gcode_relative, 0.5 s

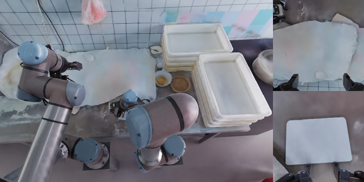R 295 80 12, 14 30 -94, -90 43 0, 46. L 370 293 420, 49 2 -87, -2 100 1, 88. Camera -143 -32 1041, 50 -1 -86, -5 -100 -1

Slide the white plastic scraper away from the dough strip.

T1 G91 G1 X-2.7 Y-27.2 Z-0.2 A-1.3 B1.1 C-13.1 S46.2
